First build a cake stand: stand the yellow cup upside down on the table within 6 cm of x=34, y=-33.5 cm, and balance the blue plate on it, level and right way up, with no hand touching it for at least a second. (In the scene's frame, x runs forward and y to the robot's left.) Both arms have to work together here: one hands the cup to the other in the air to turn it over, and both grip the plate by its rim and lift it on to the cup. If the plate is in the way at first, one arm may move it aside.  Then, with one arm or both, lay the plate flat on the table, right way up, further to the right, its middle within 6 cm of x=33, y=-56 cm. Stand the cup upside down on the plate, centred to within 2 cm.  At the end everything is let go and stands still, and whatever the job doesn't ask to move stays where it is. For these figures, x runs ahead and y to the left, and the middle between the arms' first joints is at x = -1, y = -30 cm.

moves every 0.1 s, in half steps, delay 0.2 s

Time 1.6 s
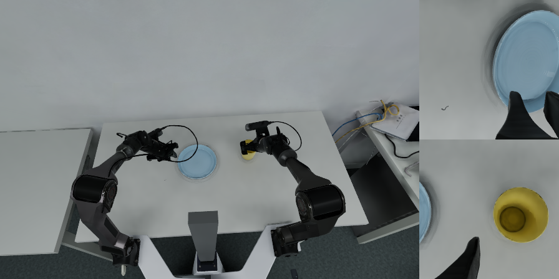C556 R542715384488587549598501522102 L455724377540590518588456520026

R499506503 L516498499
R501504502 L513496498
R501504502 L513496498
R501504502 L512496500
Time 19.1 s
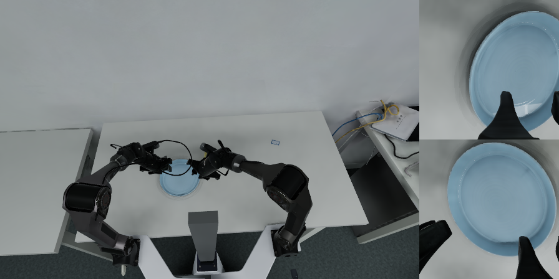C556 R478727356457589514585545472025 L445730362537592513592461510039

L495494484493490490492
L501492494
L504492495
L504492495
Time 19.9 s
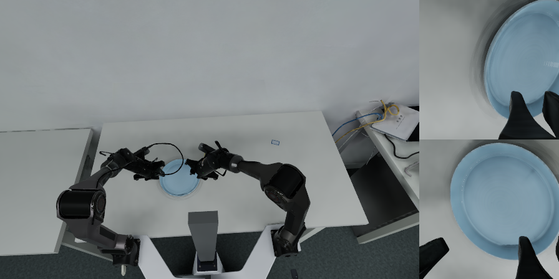C556 R477728356457589515584546471025 L442730358543590512586455524024

hold
hold
hold
R507526496 L492522498
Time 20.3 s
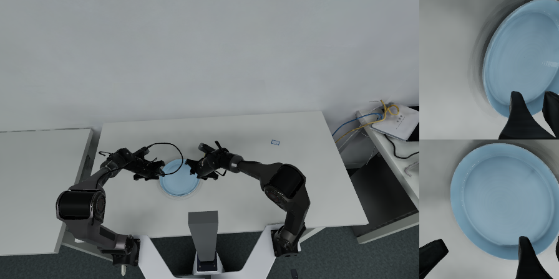C556 R477728356457589515584546471025 L442729358543589512586455524024

R515550490 L481544496
R518584488 L474574498
R517604486 L472596501
R505590497 L487586506
R493566504 L499568510
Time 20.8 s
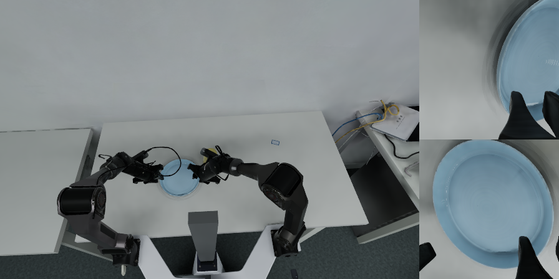C556 R480737354457589514585545472025 L439736356545589511586454524024

R489532509501502502494 L504538509504500502494
R492512505501502502494 L503520505501500502494
R495500503499500503488 L503512501499502503488
R494498502498500501489 L502510499499502503489
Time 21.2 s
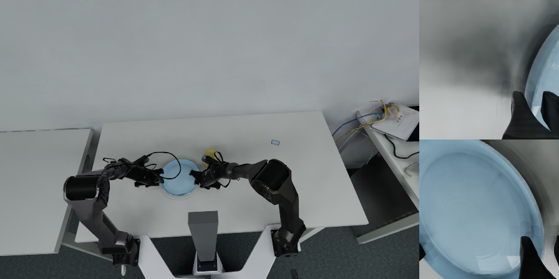C556 R480748354457589514584545471021 L438746357544589513585454524020

R496498501498500501492 L500508500499502503492
R496498501498500501495 L500508500499502503495
L500508500
L497508499
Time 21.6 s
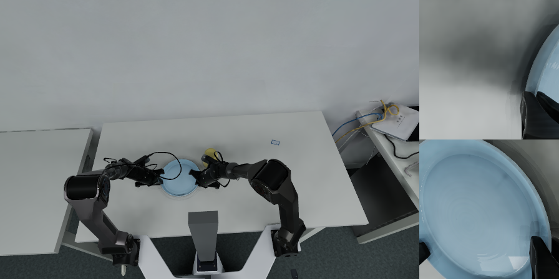C556 R479748355457589515584546471004 L439746357544589513586454523004

L499506498
L499506498
R502472499 L499476498498500501504
R502442499 L501446497
R500402500 L500406500
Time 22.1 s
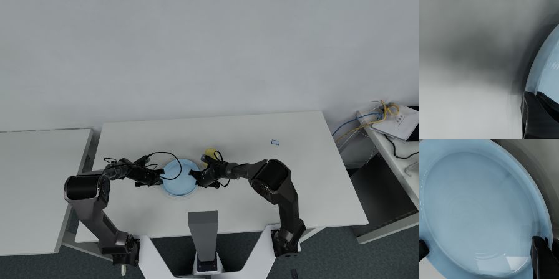C556 R479748355457589515585546473003 L439746357544589513586454524003

R501372504 L498374504
R509364511504502502500 L507364510
R519366514 L516366513
R552406533 L549404530
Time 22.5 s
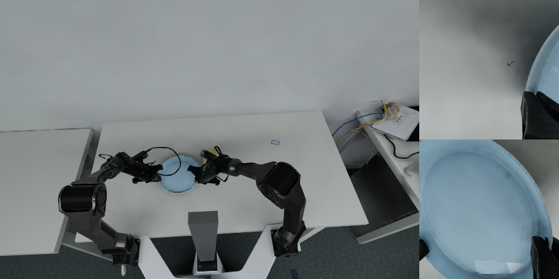C556 R479735354458590512585544471003 L439733357543589511586455525003

R581442550506502501500 L576440546
R598470562507500503500 L595466557
R605484565 L602480560503498498500
R605488565 L602484560
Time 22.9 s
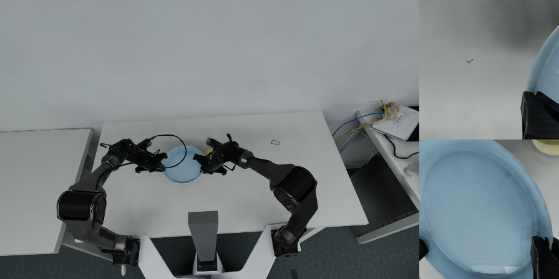C556 R488722359458590512585543471003 L448720362543590511586455524003

R603488566507500503500 L600484561
R596496562507502503500 L591490558
R585504557507502503500 L583500553
R552516540 L550512536
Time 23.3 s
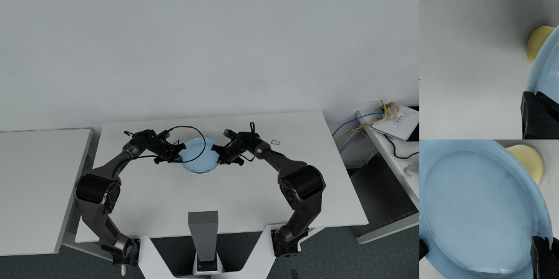C556 R505722369458590512585543471003 L465720372543589511586455524003

R525522524 L522520519
R506520513 L504518509
R501516509 L498514508
R500506507 L498506504
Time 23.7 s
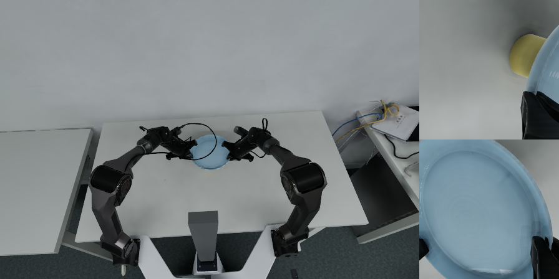C556 R514725374458590512585544471003 L474724377543590511586455524003

R501504504
hold
hold
hold
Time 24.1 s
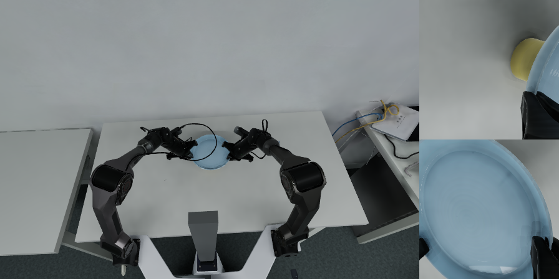C556 R514727375457589514585545472003 L474725379543589513586455523003

hold
hold
hold
hold
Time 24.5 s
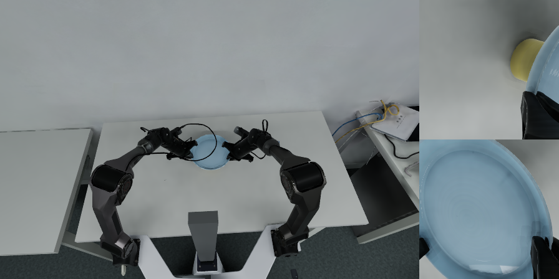C556 R514727375457589514585545472003 L474725379543589513586455523003

hold
R501500502500500500524 L499500498499500498523
R501500502500500500524 L501500497499500498523
R501498502502498499514 L500496500500502500513
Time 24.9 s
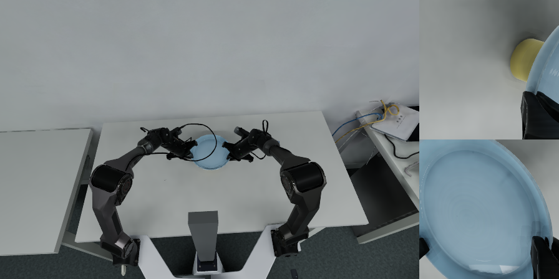C556 R514727375457589514584546472007 L474726378543589513586455523008

L502490506
L503488508
L501488509
L501490509
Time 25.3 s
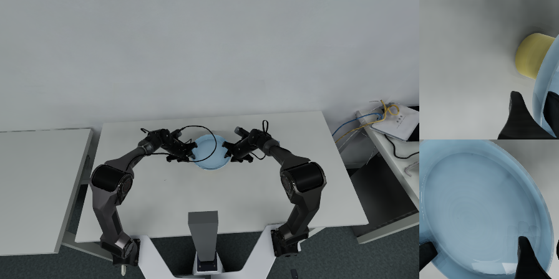C556 R514727375456589515583546470026 L473727377543590511586455525025

R509482499 L496474505503500501505
R517464493 L488460500502500499505
R521452491 L482444498502500499509
R521442491 L479432497502498499507
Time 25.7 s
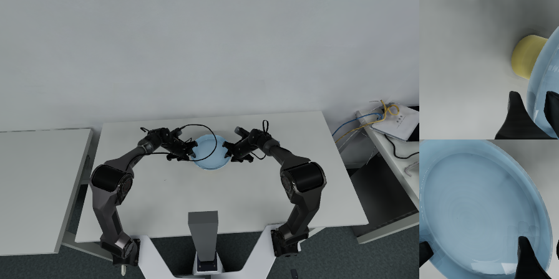C556 R514726375457589515584546471026 L474725378544589511586455523028

R513458494 L482438495501498502507
R507474496 L485446495
R503486498 L488466496
R501488497 L492482498
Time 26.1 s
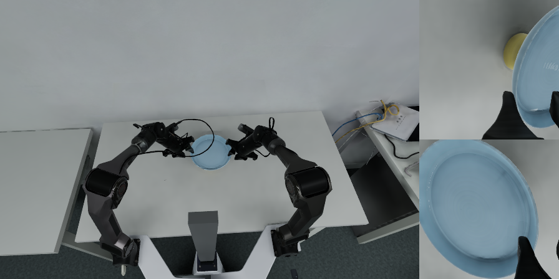C556 R517721374457589514584546471026 L471716377544589511586454523039

R499488498 L494492499
R500490500 L496494501
R500492500 L498494501
L498494501
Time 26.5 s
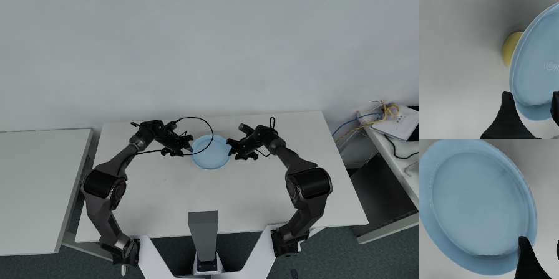C556 R518720374456589514584546471026 L470713377544589511586455523039

L498494501
L498496501
hold
hold
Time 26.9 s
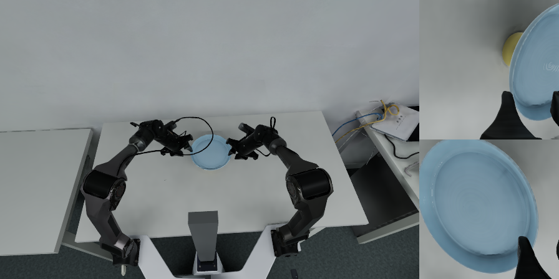C556 R518719374456589514584546471026 L470713377543589512586455523039

hold
R491518504
R483536507
R477550508
R474560505
R479546502497500499494
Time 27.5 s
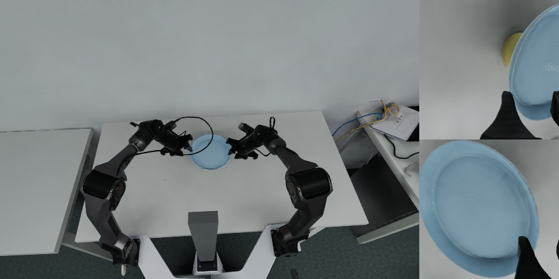C556 R517720375457589516584546471026 L470712377543589512586455523039

R487530499497500499494
R492518498497500499488
R493514497498500501489
R493514497498500501491
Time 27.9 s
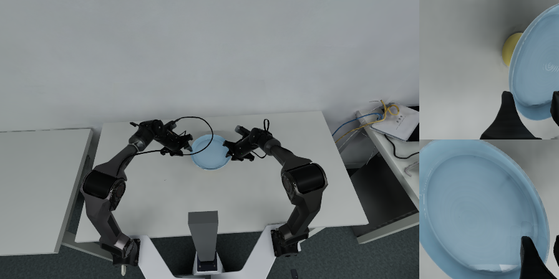C556 R515725375457589515584545472018 L470712377543589512586455523039

R493514497498500501494
R495514496497500499495
R498510497
R499508496
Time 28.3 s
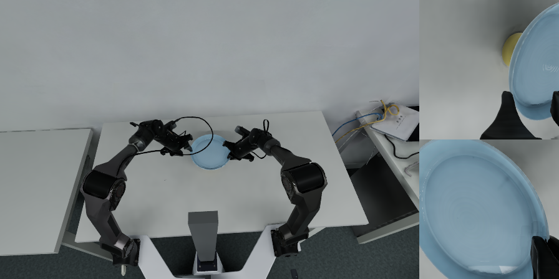C556 R514726376457589516584546471003 L470712377543589512586455523039

R499506496
R510482493497500499504
R519456492
R571460484
R620466483
R655476484
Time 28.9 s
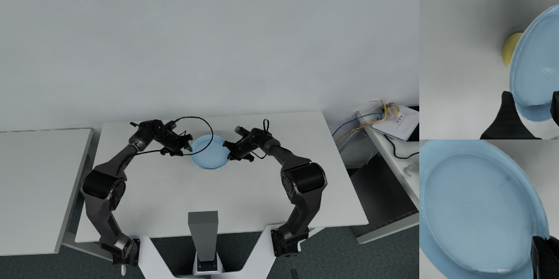C556 R516725374457589513584545470003 L470712377543589512586455523039

R660482481506498498500
R656492479506496501500 L514506503511514498506
R654500476506496501500 L527510504522530497506
R624544481506496501500 L542516506534546497510
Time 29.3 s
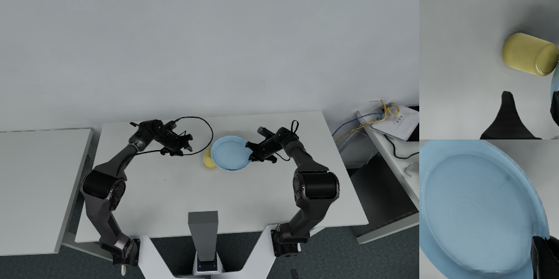C556 R541724372458590513584544469003 L470712377543589512586455523041

R596588485 L552524502539554498507
R558608490 L555528500543556500511
R540606500 L553530501544556502508
R523574506 L549534501545554506511
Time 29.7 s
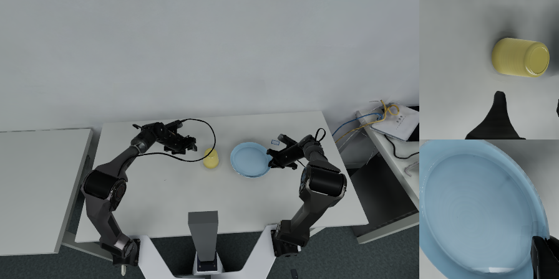C556 R560734368457589512584545471003 L475713379548586518588453493053

R513550508 L546536501546554508508
R507522510 L542538499548552511511
R506510506 L538540499548550514508
R507508500 L532540498547548517511
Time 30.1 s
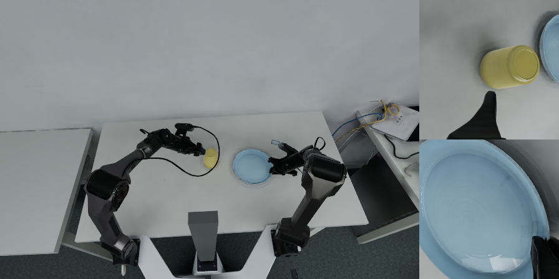C556 R563747368456589514584546472003 L482716380552582525581462455068

R507508500 L528540499546546520508
R507508500499502498519 L519538497542540520509
R509508499498502497519 L514536496536534519506
R507502500499502498511 L508530495520520513500
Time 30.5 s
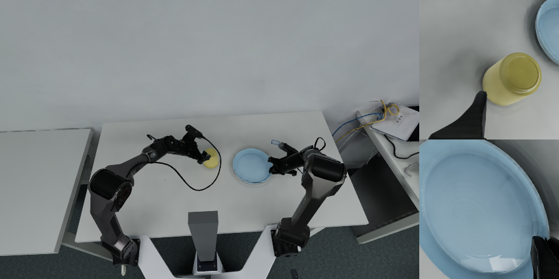C556 R563747368456588515584547472006 L487720381553578533566486426082

R506498501 L506524494507510507500
R504498499 L504520492
R504498499 L504518492
R503498501 L504516492
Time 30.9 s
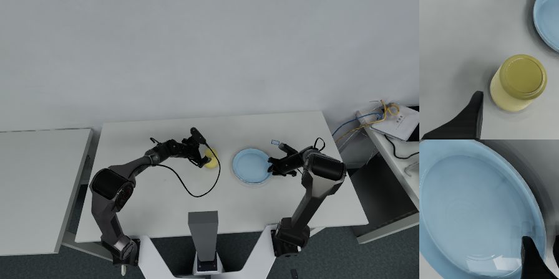C556 R563748368456589515584546471020 L488722381552577537557500418086

R503498501 L504516492
L503514493
L501510494
L501506497
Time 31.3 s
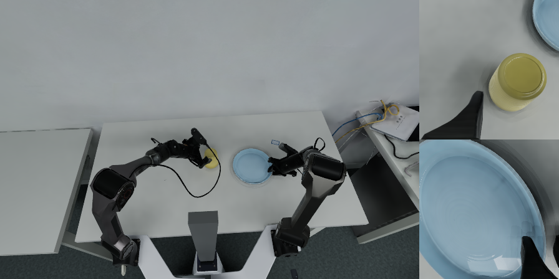C556 R563748368456589515584546470020 L489723380552577536557500418086

hold
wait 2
R508474497 L510514508
R516450495 L521530517
R516406492502500496510 L534542526
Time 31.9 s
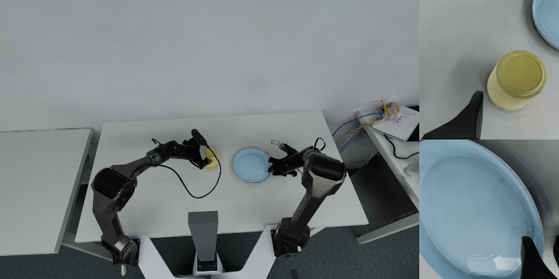C556 R564748368457589514584546471020 L489725380552578536557499418086

R510372489503500493510 L541544533
R521386470508506476514 L538532532
R535414448511512459510 L530524528
R546446439518514447513 L520506520505500497494
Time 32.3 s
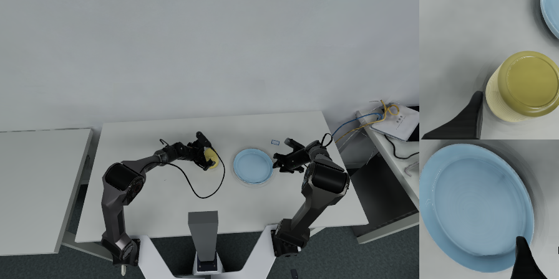C556 R568735367462591516586541471032 L493734383551579534557498418086

R549464439523514444509 L512494514505500497494
R547466452533510445513 L508488512505500497488
R544462461538508449509 L507488510503500498488
R533464474537506459508 L505488508504502499488
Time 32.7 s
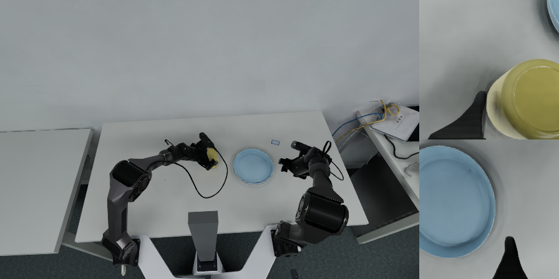C556 R577725356492596527592518466049 L496737384551579535558499418078

R522468483532502469505 L505488508504502499488
R508480495521500481500 L503490505503502501488
R500488500512498492500 L502494503502502499488
R495492503506500498500 L501470502502500499494
